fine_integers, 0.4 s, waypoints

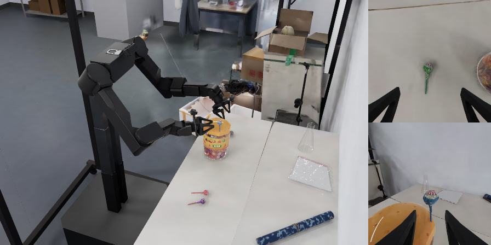R 524 31 256, 89 45 9, 45 -89 0, 41. L 535 323 140, 53 -8 -85, -13 -99 0, 84. Camera 922 -1459 1318, -29 77 -56, 94 35 0
52438,3061,25644,-18649,-4520,-20353,4053,53512,32323,14005,29727,-1986,8564,8440

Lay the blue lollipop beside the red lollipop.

56491,5381,26225,-18651,-4548,-20347,4198,53520,32317,14008,29731,-1994,8560,8538
